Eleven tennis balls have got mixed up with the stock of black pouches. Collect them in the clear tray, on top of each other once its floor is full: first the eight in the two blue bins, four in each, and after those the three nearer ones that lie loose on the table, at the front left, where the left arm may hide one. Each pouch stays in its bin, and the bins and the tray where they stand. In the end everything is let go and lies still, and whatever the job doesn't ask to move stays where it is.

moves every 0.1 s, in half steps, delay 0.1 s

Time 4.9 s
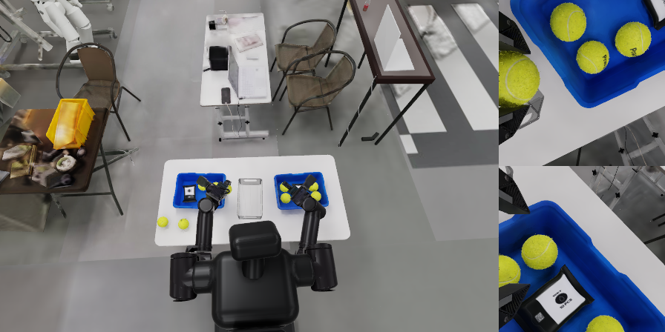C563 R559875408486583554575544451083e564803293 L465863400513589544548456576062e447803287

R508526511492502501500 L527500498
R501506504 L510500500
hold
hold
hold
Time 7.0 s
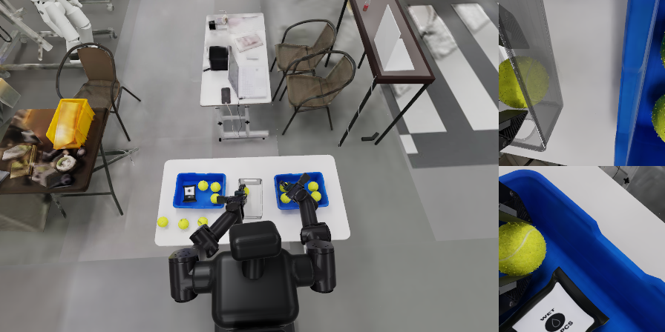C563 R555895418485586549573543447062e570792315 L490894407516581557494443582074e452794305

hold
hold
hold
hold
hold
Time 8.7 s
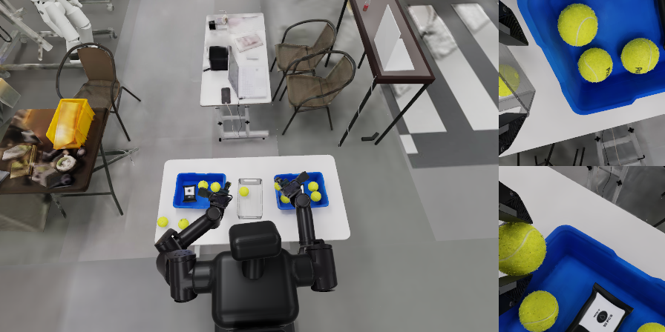C563 R541866407484588545556546431062e567802295 L461870400507582556536445576081e415792295

R428488458494514511490e487508468 L372534543506534541500e471472518
R450496468495506503490 L413534535504522527500e498488516
R459496477497504504490 L445534528500508514500
R480498489 L481518517501504506500
R491500493e512500500 L496504510
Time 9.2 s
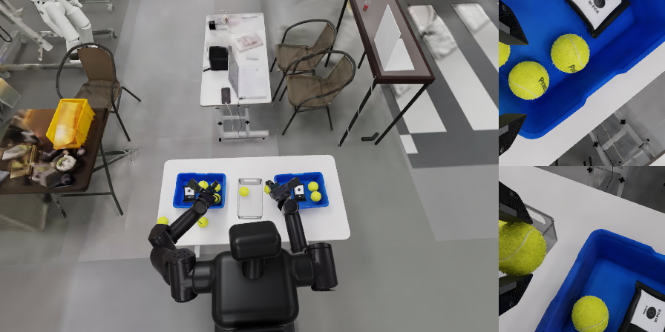C563 R528863401482588544546547425062e561804289 L438878408498581558564456563082e409786299

Re518500503
hold
L502498502
L502498502
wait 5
R482504513499506504490 L503510505
R463506527501512508490 L506522511
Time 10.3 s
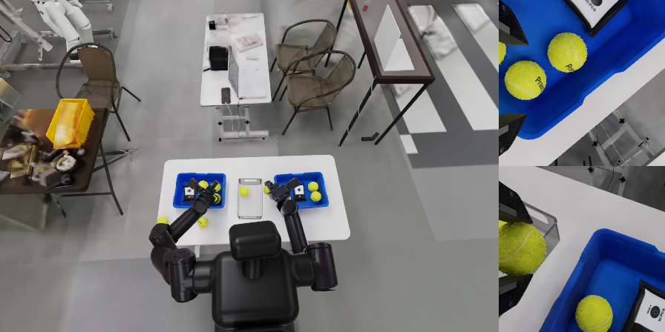C563 R527864400482588544545547424062e561804289 L438879409498581559565456562082e411786301

R430516546503526519490e475490541 L507538517
R412530559504540529490e480482562 L507548521
R419566550502544529490 L506552523
R436590545502546527490 L506550523
R464606523501530516490 L503538519
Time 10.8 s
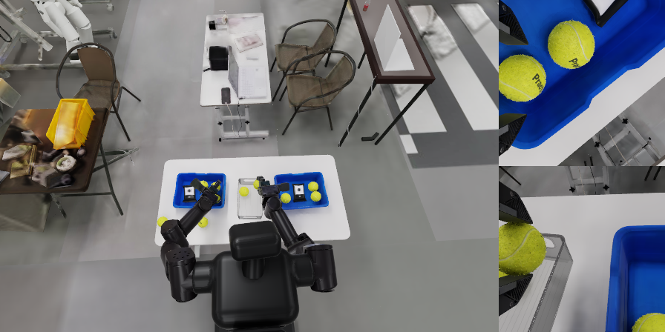C563 R510874412478582552505555416062e555800300 L441889414499580559565455562082e422788307

R490604511502510502490 L500528514
R505584505 L495512507498500502469
R509556507 L496500499498500500469
R506520511503498496514 L496498499500498500475
R508500511503498496514 L496502497500498500489
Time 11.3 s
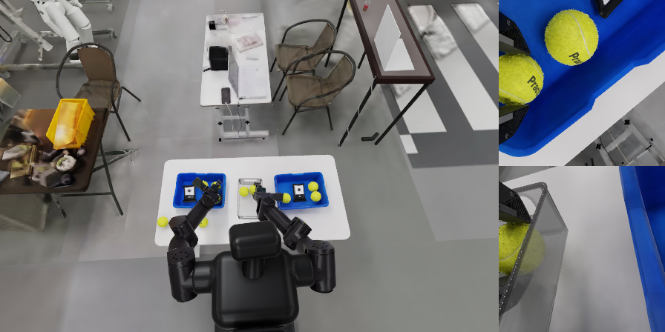C563 R506895412478581554493554416062e550793314 L442893417498581559565456562062e431787312

R503498505500500498511 L498502498500500500489
L498502498498500500489
hold
L496500497
hold
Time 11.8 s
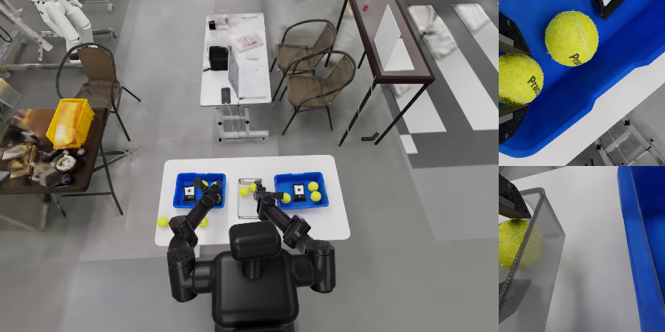C563 R507895414479581555495555417074e550792316 L441893417498581559565456562062e430787312

hold
hold
hold
R502480490 L498484498
R503460480 L499470496
R506428464 L497444493
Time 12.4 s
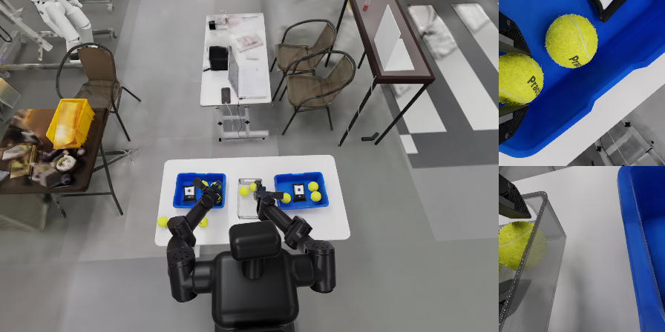C563 R507892413480581554495555416074e554793314 L441892416498582558565457563062e427787310

R510408451 L500428490
R525402447496498499500 L515424484
R545408446490498498500e594496484 L530428478501500496490
R589438463477496490500e593474515 L559438463494498487490
R617464476464492482500 L574442453489492480490
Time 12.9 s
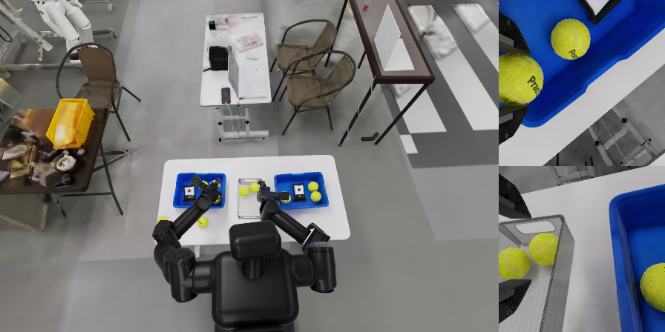C563 R514871400480586547496547412074e573796307 L444875411499582557563457564062e413786303

R642486498457494477500 L589452449488492476490e499518469
R641500506455494477500 L593460450486492472490e509524471
R638514514461496478500 L584470453488492476490
R625520514466496483500 L573474461491492482490
R588528508476498488500 L555484470494496489490
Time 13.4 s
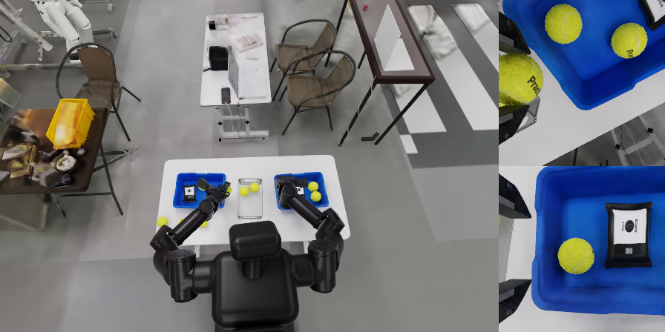C563 R545872396495599509508509401074e585786318 L463865398511588547549454574062e412789297

R557528509487500492500 L542488478497498491490
R518518501494500497500 L520494489
R506506501 L511498496
hold
L504498503
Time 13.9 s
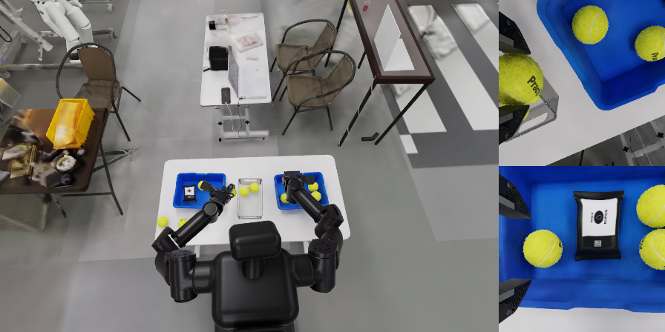C563 R556876397499600500508500400074e584782323 L470864394515588545546454576062e414791295

hold
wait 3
R500512500 L523506506500502498490
R500526500 L547516509501502494490
R498546498 L587534512505504483490
R499558496 L611548515506508475490
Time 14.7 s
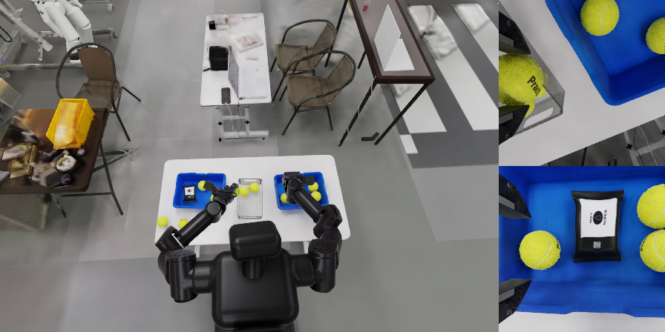C563 R556880398499600500508500400074e582783323 L477865397519587546544450575062e419792297

R499562494 L618572511504508474490
R499562496 L613586514503506478490
R498548498 L588594508500504488490
R498532498 L562596506
R498512500500500500476 L530576505
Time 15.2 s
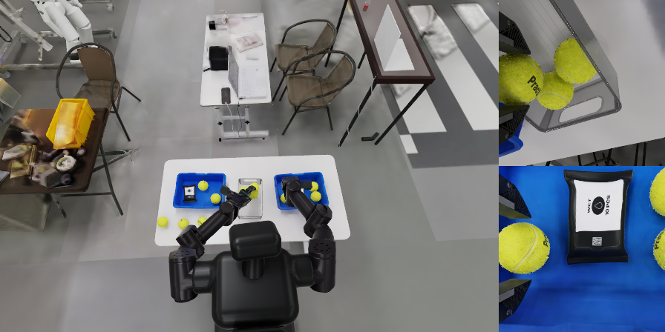C563 R556894397499600500508500400074e572784325 L504884401537579549537440570062e438795303

R498500500500500500476 L512556500
R498498500500500500481 L498528502500500502514
R500500498498500500489 L498510498500500502514
R500500498498500500489 L502500498500500500511
R500500498500500500489 L502500498500500500505
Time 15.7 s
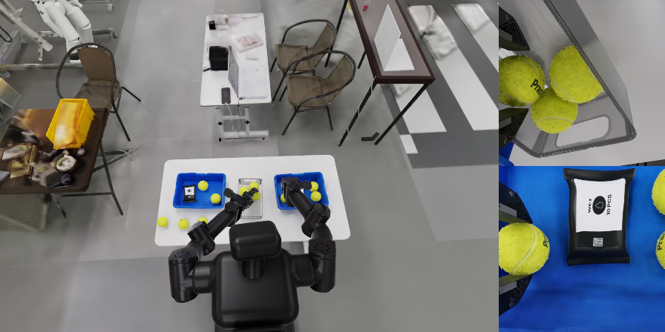C563 R556895397499600500508500400062e570783326 L506894401536580548538440571070e449793307

hold
L503502496
hold
hold
hold
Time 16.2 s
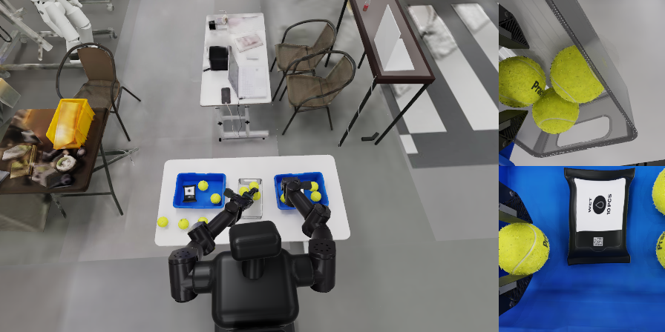C563 R555895397499600500508500400062e570784326 L507894401536580548537440571074e449793307

hold
R500486500 L493480491
R500474500 L488460484
R499456504 L470434473506510503500
R502444502 L457414465509518506500
R497428504 L427410464517530511508
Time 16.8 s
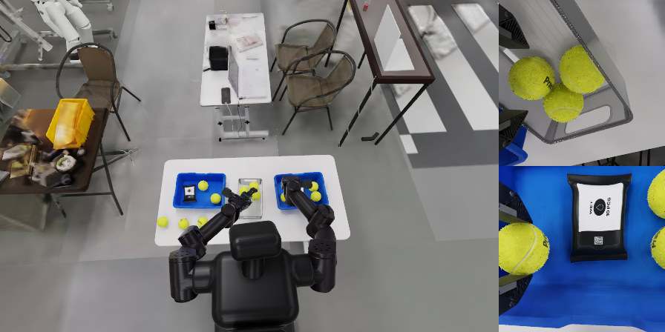C563 R555888397500600499508499400062e576784324 L503884397536580548542440568074e435795301

R494418501504498501490 L409414463520542515508
R471422502516486502490 L380442475523550520507
R456432499528474504490 L370462488527554520500
R441452491533468507490 L358488500527554524500
R437466486535468508490 L359504506527556524500
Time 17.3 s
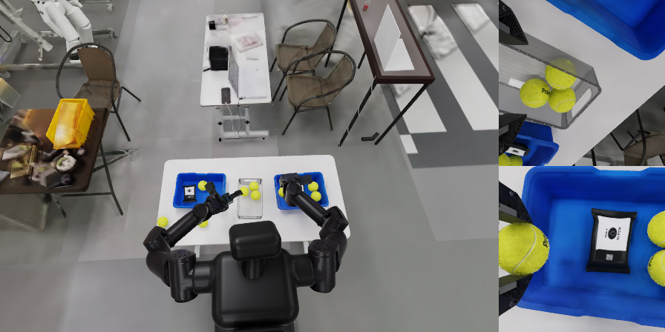C563 R549869398497599513520514403062e590783318 L478868390545576547572438530082e404784295

R434480481533468507490 L354518511525552524500
R434486481531468507490 L350524513523548524500e475462516
R440492484526474504490 L366528513519540519500e492478515
R442494485522478503490e500518472 L378530515514530514500
R451496488516484502490e495516479 L417532511509518509500
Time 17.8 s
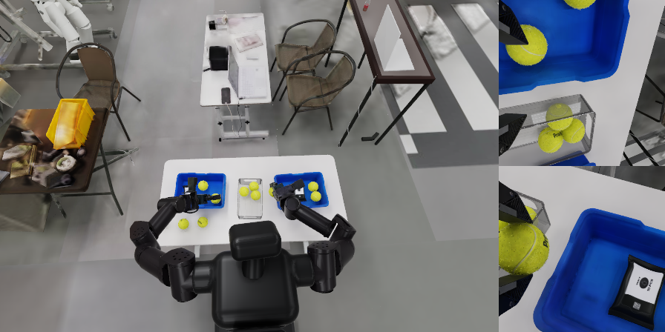C563 R533864396485591539542541419062e597785309 L445873391552575541585451480082e396774299

R461500488508490503490 L449532512505510507500
R481500495504496503490 L483518505504506503500
R490498498 L491504505
R496498499 L496500501
R496498499 L496500501
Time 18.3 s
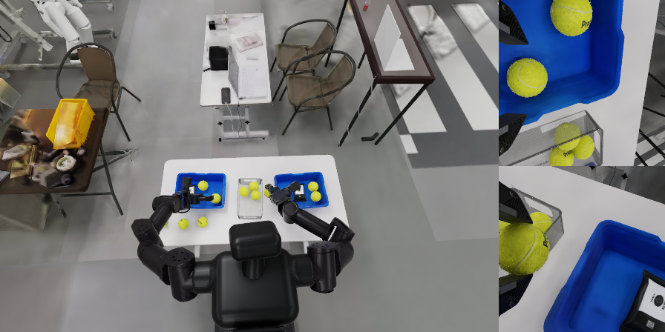C563 R527864395481589543546546424062e596787307 L437878393552575540585456472082e398774302

L496500501
hold
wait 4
R480504501 L506512501
R460508500 L514524502502498500500
R426518496499498504490 L525542506507494497500
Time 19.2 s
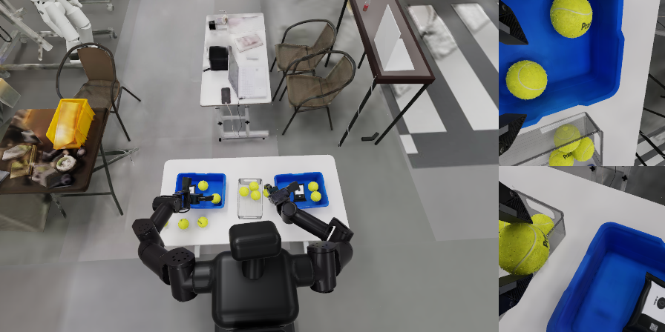C563 R524864395481588543545547424062e594788307 L437879394552575540585456472082e400775303

R405524499501498506490 L530556505509494495500
R389540499501496508490 L532562503504496499500
R383552498499496508490 L530560505
R399574496 L525546506
R412586496499498504490e395518500 L515534504
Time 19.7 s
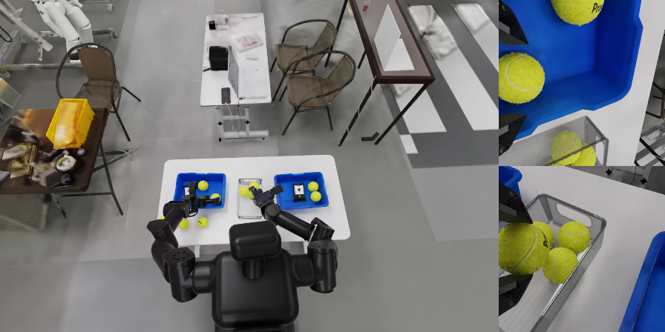C563 R500874394476587543544550425062e576794310 L444892395552572545585456473082e412783306

R446586496e413510498 L501512504502498500469
R471580493 L498500502502500500469
R492562497 L496498499500500500475
R496542499 L498500500500500500490
R500520502498500500514 L498500500500500500490
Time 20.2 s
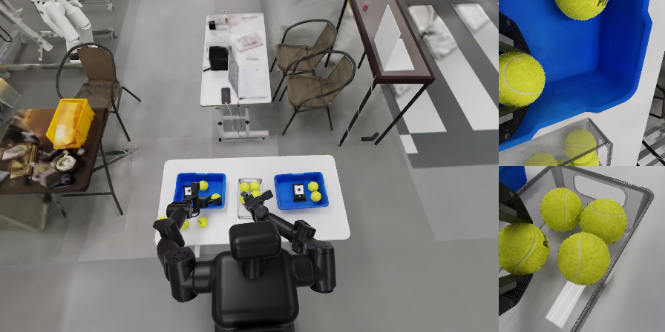C563 R490892394474586543544550426062e558796310 L446895396552572546585456472062e417785308

R500506500498500500514 L498500502500500500490
R500498502500500500511
R500500502500502500505
hold
Re503496509
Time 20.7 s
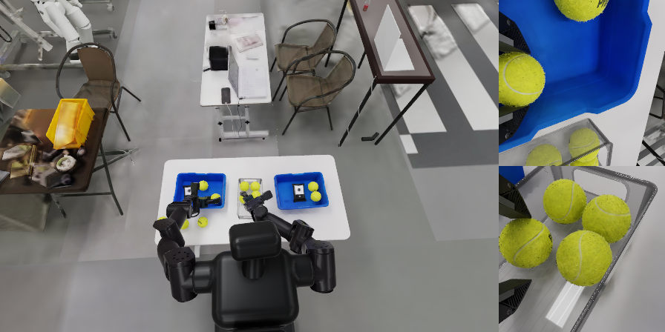C563 R489894394474587543544550425074e556796311 L445895396552572546585456472062e418785308

Re505496509
R506500501
hold
hold
hold
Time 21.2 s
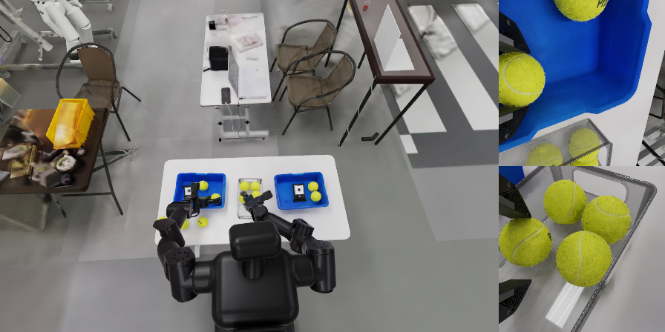C563 R489894394474586543544550425074e557795311 L445895396552572546585456472062e418785308

hold
hold
hold
hold
R506480491 L498486498
R513458484 L496474497
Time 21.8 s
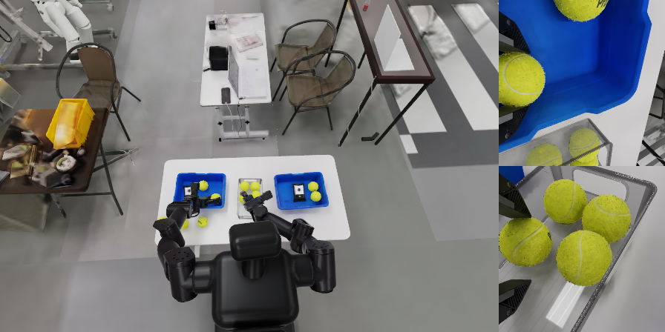C563 R490893394474587543543550425075e559795311 L445894396552572546585456472062e416784308

R532430475499496494500 L492454497
R552412466498492488500 L492442497
R582414479497488481507 L501428496495488495490
R609426487494486475507 L509420493491476494490
R634446511495486467506 L522428491487466492490
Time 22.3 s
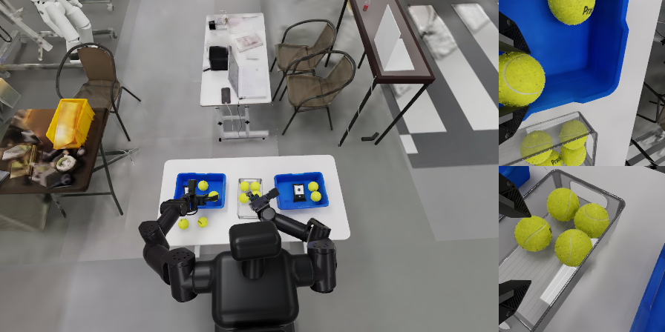C563 R504876386483591537553540425078e577793311 L444882396549573547587455480062e402779301

R636462524495484465500 L528444490483460489490
R641482530494482463500 L537458486481460489490
R642492537494482461500e542464517 L536464488481458491490
R644498537492482458500e530468517 L540470490481456491490e512530465
R642500535490484458500 L542474488483458489490e521538469
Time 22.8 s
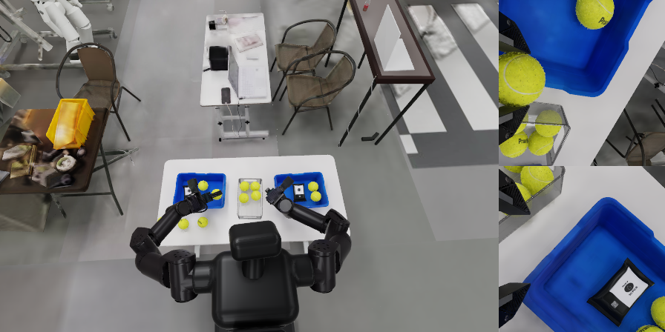C563 R539871390509595529574513434082e593783316 L450870394535579551584449521062e396779292

R644498539492484458500 L550478490484458487490
R642498539492484460500 L546482489481456489490
R644500535492484462500 L553482488481458489490
R644502537493486465500 L554484488483460489490
R634508533495488469500 L552486490485466492490
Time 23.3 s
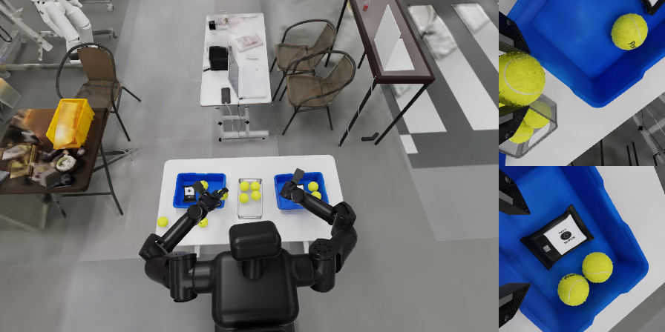C563 R575873397537590524582480447082e598775321 L460865391521585549563450560062e405788288

R621512529496490475500 L550490490487470492490
R588518520497494483500 L541490494493478495490
R561520514498496489500e486510502 L535494495495486495490
R523512508e488510498 L519498497496494497490
R502506498 L507500497
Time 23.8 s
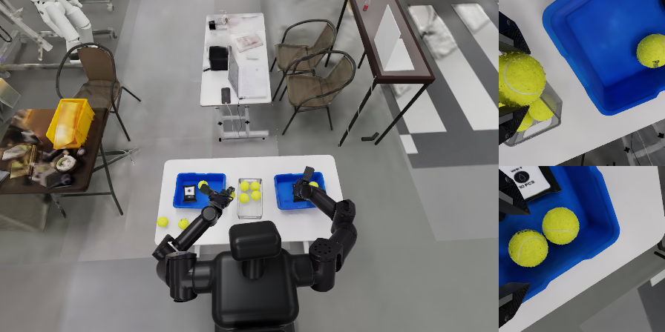C563 R598876402550583525581465453082e597773323 L469863390515588545547454575062e415795288

R494502499
R494502501
R494502501
R494500501
hold
hold
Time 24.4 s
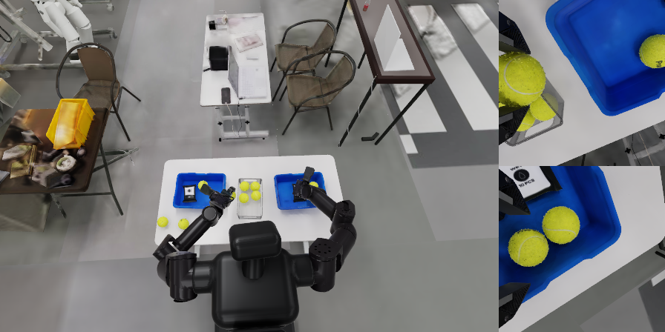C563 R598877402550583524581465453082e596774323 L470863389515588545546454576062e416795289

R504514499502504500500 L523506498499504496490
R511526498504508503500 L547514495497508491490
R521546495508514503500 L586530493495522479490
R527558496512520504500 L611540491495532469490
R527564494508514503500 L613558490493536465490
R525564496 L615570490492538462490
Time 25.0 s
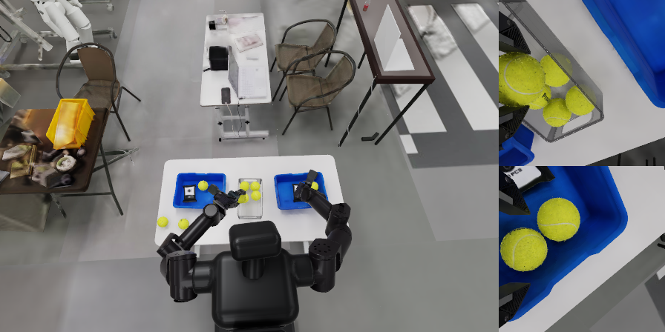C563 R602887402550583524577471443082e591778323 L490870387538585537550447569062e421795293

R522548499 L590586494494524477490
R514534498 L567596498496512489490
R508510503500500498469 L541582494496506497490
R503496505500500498469 L512562498
R501492504500500498475 L502530502500500500514
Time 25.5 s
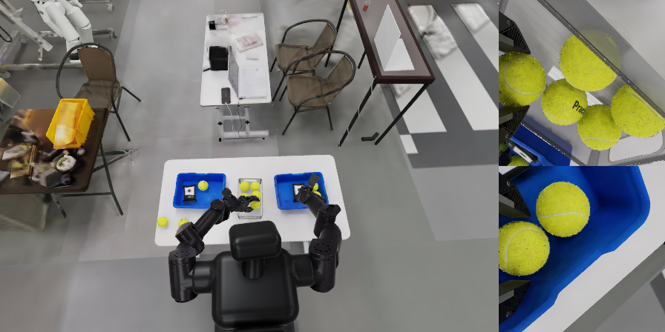C563 R606896401550583524576471442069e581782324 L508891385557578526552442562062e437793306

R501494504500500498490 L502508500500500500514
R501496504500500500489 L502498502500500500511
R503496505500500500489 L502498500500500500505
R503496505
hold
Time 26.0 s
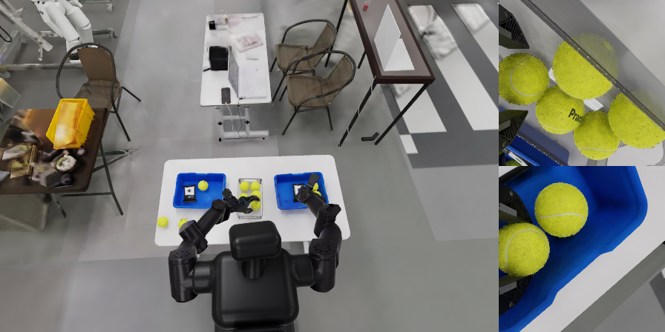C563 R606896402550583524576471442062e582782324 L509893385557578526552442563074e439792308

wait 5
R496482499 L491480494
R494464499 L483458489
R468450497503502507490 L464430484505502505500
R445442489504504511490 L448410482508504511500
R413446486507504521490 L423404490515504521507
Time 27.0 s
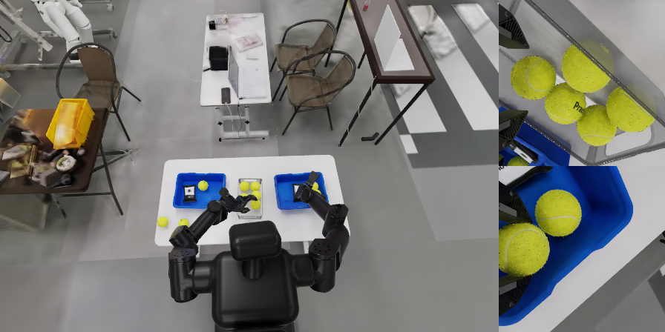C563 R602887401549584523575472440062e591779322 L502883383553580527555443562074e428794301

R395452483509508530490 L405410501520506527507
R388460478511512536490 L388436517523508534506
R386466478512512540490 L378456531524508538500
R386470476512514542490e519522454 L374480541524508540500
R384472476511514544490e510530451 L375496549526508543500e470482495
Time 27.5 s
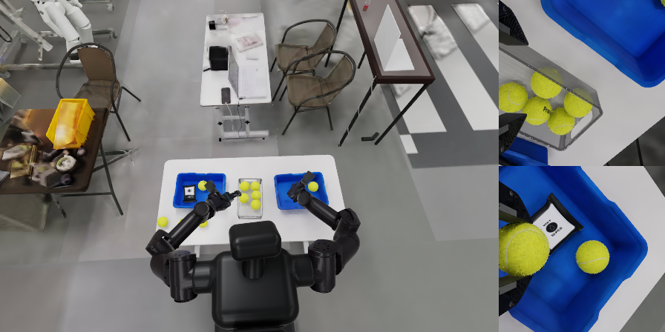C563 R575876398526592529573501432062e601779314 L474867387530587540574453548081e408789292

R381476473511516546490 L375508551526508543500e481488495
R381476473511516546490 L375514549524506540500
R379474473512514542490 L371520550520506540500
R381474473510512538490 L374520553520506538500
R389478474507510532490 L382522552517506533500
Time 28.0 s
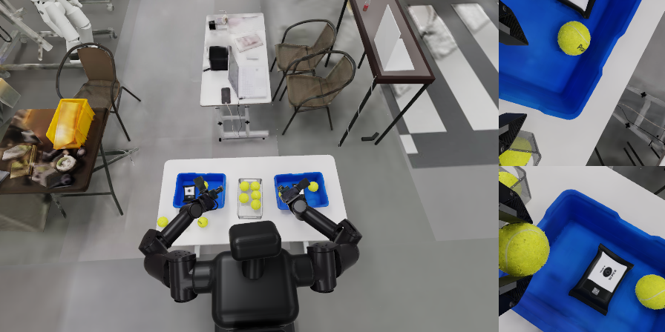C563 R546868394494592538557534425062e601785304 L441869401501581558590474534081e403785293

R402480478506508525490 L394530546512504526500
R428482485505504517490e469530477 L425530539509502518500
R447488488502502512490e475524482 L457530528504500511500
R473496492499502506490 L486518512
R488498496 L495504505
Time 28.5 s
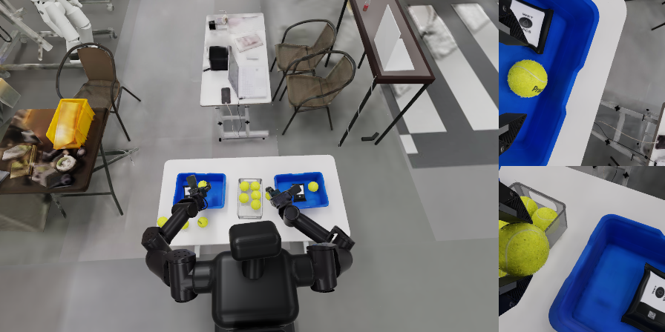C563 R528864390481589542546546424062e595792299 L421876410489575565595488530081e405784297

hold
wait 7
R479502495497496504490 L501512504
R457502491497492508490 L500524510
R421508488489480517490 L499542516
R395514483482470525490 L497554522
